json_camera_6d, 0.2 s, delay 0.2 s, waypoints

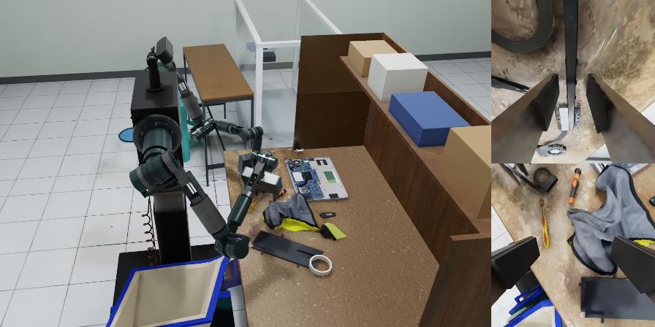R 84 130 1869, 18 54 82, 90 25 -36, 80. L 34 83 2145, -8 79 61, -90 20 -38, 29. Camera 1294, 0 -83 -56
{"right": {"position": [0.084, 0.130, 1.869], "rotation": [0.403, -0.801, 0.443, 0.898, 0.253, -0.360], "gripper": 0.080}, "left": {"position": [0.034, 0.083, 2.145], "rotation": [0.419, 0.580, -0.698, -0.904, 0.196, -0.380], "gripper": 0.029}}

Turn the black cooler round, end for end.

{"right": {"position": [0.085, 0.130, 1.868], "rotation": [0.403, -0.801, 0.441, 0.898, 0.254, -0.360], "gripper": 0.080}, "left": {"position": [0.036, 0.083, 2.145], "rotation": [0.427, 0.573, -0.699, -0.900, 0.198, -0.388], "gripper": 0.012}}
